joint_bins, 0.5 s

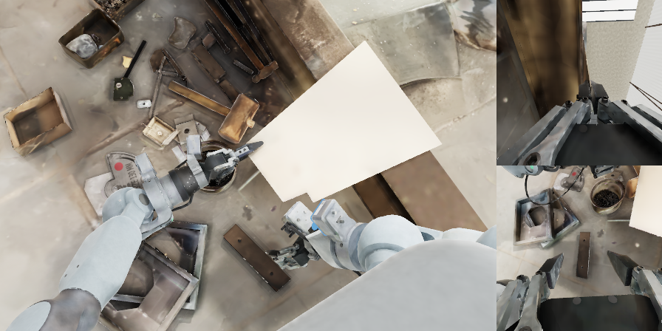R joints -100 49 6 132 43 -41 24, 216 -102 209, 42 33 -85, 35 -92 -18, 71. L joints 24 -76 57 -41 -105 36 57, 398 -170 218, -6 -100 -1, 0 -1 100, 3. Camera 118 28 1201, 25 -15 -96, -53 -85 0

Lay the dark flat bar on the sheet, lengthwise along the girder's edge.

189 151 64 89 184 127 216 181 121 120 151 144 118 125 144 0
